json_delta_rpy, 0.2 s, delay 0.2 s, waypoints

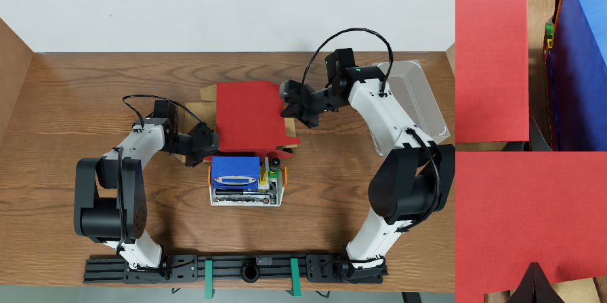R 408 -98 158, 9 70 -71, 99 -13 -1, 0. L 318 93 100, 1 -85 -53, -100 0 -1, 2. Camera 32 53 820, 37 2 -93, 0 -100 -2

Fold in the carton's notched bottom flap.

{"right": {"position": {"x": -30.1, "y": -40.0, "z": 5.0}, "rotation": {"roll": 4.4, "pitch": -1.1, "yaw": 0.5}}, "left": {"position": {"x": 4.0, "y": 8.0, "z": -14.0}, "rotation": {"roll": 3.0, "pitch": 2.2, "yaw": 0.6}, "grip": 0.00}}
